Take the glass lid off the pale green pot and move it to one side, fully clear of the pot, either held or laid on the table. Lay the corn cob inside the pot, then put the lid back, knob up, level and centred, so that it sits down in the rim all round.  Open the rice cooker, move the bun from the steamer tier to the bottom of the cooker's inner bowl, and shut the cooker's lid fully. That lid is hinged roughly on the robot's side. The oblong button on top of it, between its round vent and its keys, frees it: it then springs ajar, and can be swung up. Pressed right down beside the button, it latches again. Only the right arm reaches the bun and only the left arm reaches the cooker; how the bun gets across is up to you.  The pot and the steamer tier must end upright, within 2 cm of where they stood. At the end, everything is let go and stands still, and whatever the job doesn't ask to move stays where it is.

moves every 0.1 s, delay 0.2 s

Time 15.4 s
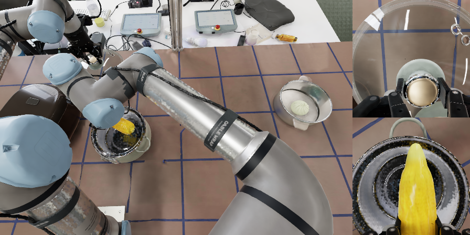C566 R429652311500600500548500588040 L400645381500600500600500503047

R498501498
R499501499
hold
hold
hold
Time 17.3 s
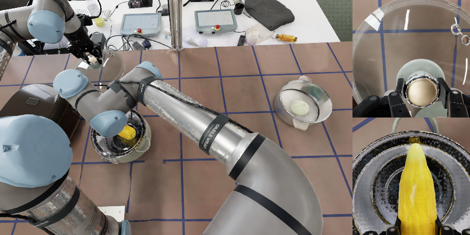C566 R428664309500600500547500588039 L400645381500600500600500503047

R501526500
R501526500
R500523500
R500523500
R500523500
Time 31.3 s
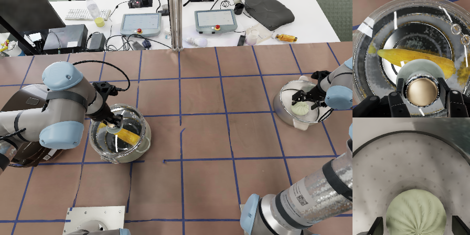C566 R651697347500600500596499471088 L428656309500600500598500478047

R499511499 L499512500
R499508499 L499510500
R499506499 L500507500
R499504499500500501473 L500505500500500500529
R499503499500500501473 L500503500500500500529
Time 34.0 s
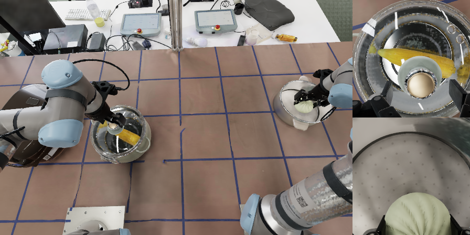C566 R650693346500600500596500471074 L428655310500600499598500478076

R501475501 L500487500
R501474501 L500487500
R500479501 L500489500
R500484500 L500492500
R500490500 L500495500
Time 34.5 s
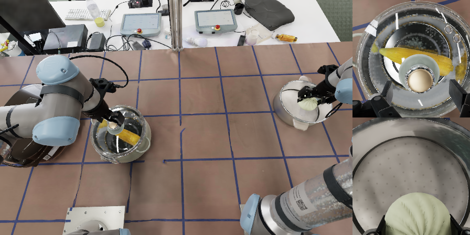C566 R650686346500600500596500471074 L428652310500600499598500478076

R500494500 L500497499
R501497501
R501498501
hold
hold
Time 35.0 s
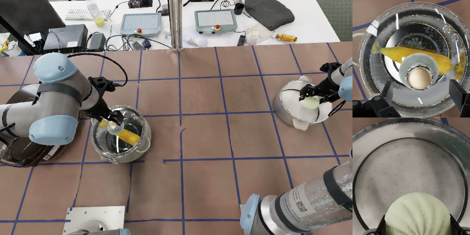C566 R650683346500600500596500471074 L428650310500600499598500478076

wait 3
L496501502501498500500
L486500508503492502500
L471497517505484504500
L452494526508474506500
L433491533511464509500
L415488538514456510500
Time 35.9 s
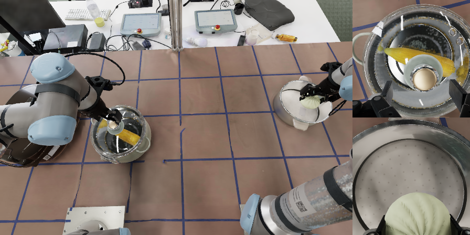C566 R650683347500600500596500471074 L425650311498600502599502484076

L399483539518448512500
L387480537520443512500
L379476532522440513500
L376473524524440513500
L378472516524441512500
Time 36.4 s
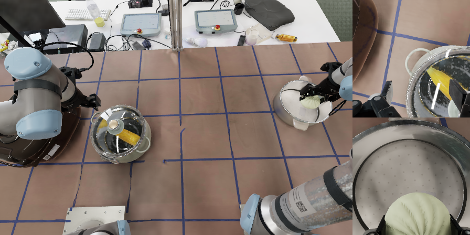C566 R650683347500600500596500471074 L399646322484598513594511531076

L386472509524445511500
L398473503522451510500
L415477499519460508500
L437482497514470506500
L459488497510481504500
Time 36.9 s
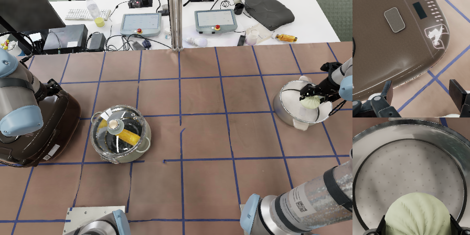C566 R650683347500600500596500471074 L364638327462591520559507581076

L476493498506489502500
L488496500503494501500
L494498500501497501500
L497499500
L498499501
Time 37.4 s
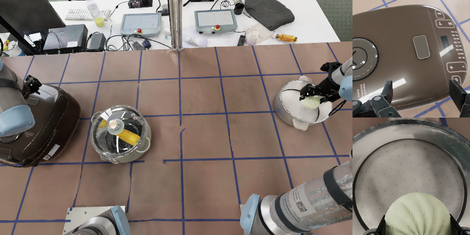C566 R650683347500600500596500471074 L352635326455587520541500591076

hold
hold
hold
hold
hold
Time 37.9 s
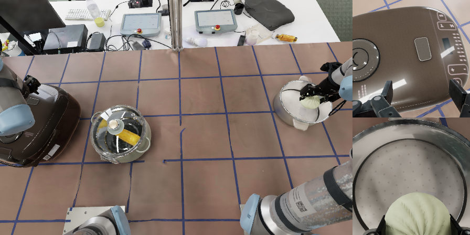C566 R650683347500600500596500471074 L351634326454587520540500592076

hold
R472493507500498500490
R410477518500492500490
R349461521500487500490
R362463518500488500490
R394472511500491500490
R408476503500492500490
R439484500500494500490
R458488500501496500490
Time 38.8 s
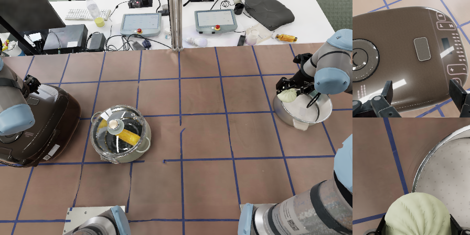C566 R618675352500600499598500480074 L351634327454587520540500592076

R475492499
R487495500
R493497500
R496498500
R498498500
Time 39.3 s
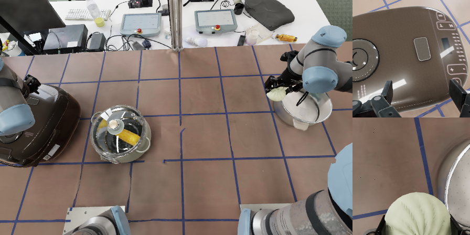C566 R606672352500600500599500484074 L351634327454587520540500592076

hold
hold
hold
R494501504499498500490
R475504516499493500490
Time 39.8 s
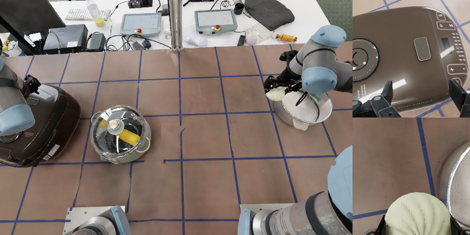C566 R605671352500600500599501484074 L351634327454587520540500592076

R444508531499486500490
R405514546499477499490
R363521555500469499490
R382518544500474500490
R352524541500469500490
R388519527500477500490
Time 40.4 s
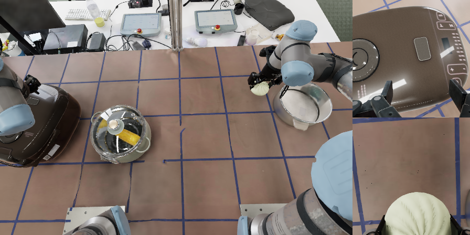C566 R585673362500600500600500501074 L351634327454587520540500592076

R354526523499471500490
R387521514499478500490
R352528506499472500490
R386522502500479500490
R355529491500473500490
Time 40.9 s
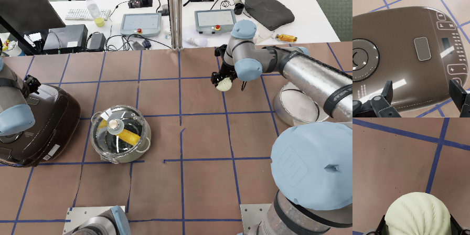C566 R546679371500600500596500529074 L351634326454587520540500592076

R389523490500480500490
R366529478500476499490
R399522481500482499490
R385526471500479499490
R388526467500479500490
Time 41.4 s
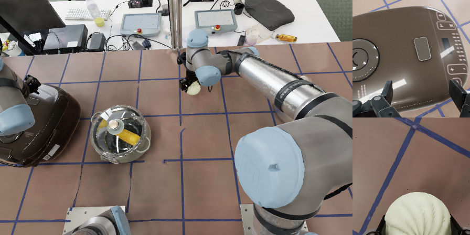C566 R507686370500600500586500551074 L351634326454587520540500592076

R403524468499482500490
R430518475499487500490
R457512484499492500490
R477508491499496500490
R489505496
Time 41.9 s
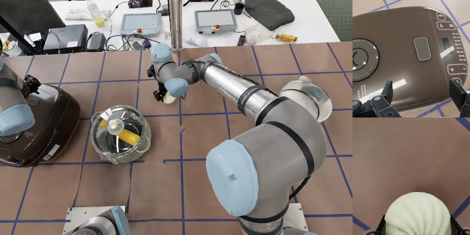C566 R479692362500600500576500566074 L351634326454587520540500592076

R495504498
R498503499
R500503499
R501502500
hold
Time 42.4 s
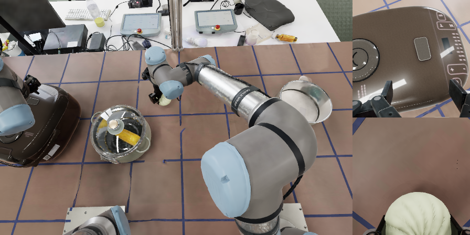C566 R473694360500600500573501568074 L351634326454587520540500592076

hold
hold
hold
R501503501 L496504502500499500460
R501507501 L492507505500498500460
R501511500 L488510507500497500460
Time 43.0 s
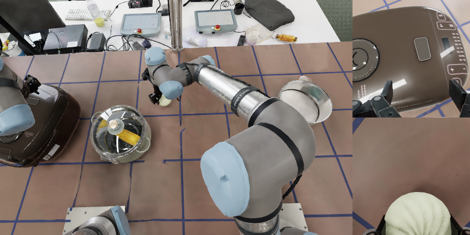C566 R473694359500600499573501568074 L351634326454587520540500592076

R500515500 L485512509500497500490
R500517500 L483513510500496500460
R500517500 L482513511500496500460
R500515500 L485512509500497500464
R500512500 L485512509501497500465
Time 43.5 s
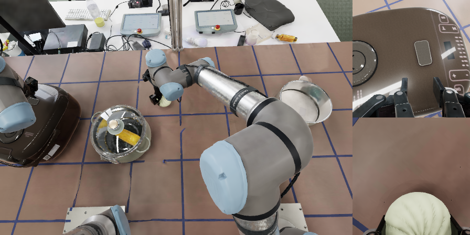C566 R473698360500600499573501568074 L348638328454587518537500593036

R500509500 L485512510501497500473
R500506500 L484512510500496500486
R500505500 L483513511500496500500
R500504500 L482513511500496500500
R500503500500500500515 L482514511500496500500
